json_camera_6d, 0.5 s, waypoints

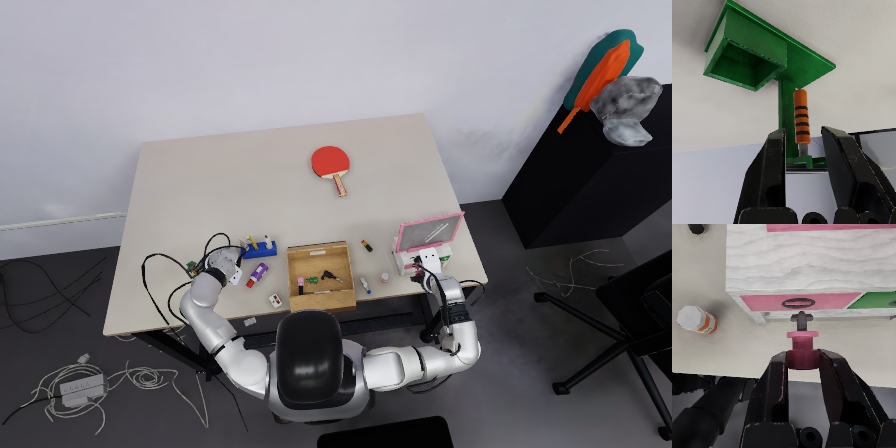R 254 155 1056, -12 -3 99, 98 -19 11, 20. L -402 141 1073, -62 27 74, -26 81 -52, 23. Camera 1051, -1 -54 -84
{"right": {"position": [0.254, 0.155, 1.056], "rotation": [-0.183, -0.982, -0.047, 0.976, -0.187, 0.110], "gripper": 0.020}, "left": {"position": [-0.402, 0.141, 1.073], "rotation": [0.739, 0.515, 0.433, -0.261, 0.813, -0.521], "gripper": 0.023}}

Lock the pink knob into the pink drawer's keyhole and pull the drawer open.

{"right": {"position": [0.251, 0.152, 1.059], "rotation": [-0.199, -0.980, -0.001, 0.973, -0.198, 0.117], "gripper": 0.000}, "left": {"position": [-0.402, 0.141, 1.073], "rotation": [0.739, 0.516, 0.433, -0.264, 0.813, -0.519], "gripper": 0.024}}
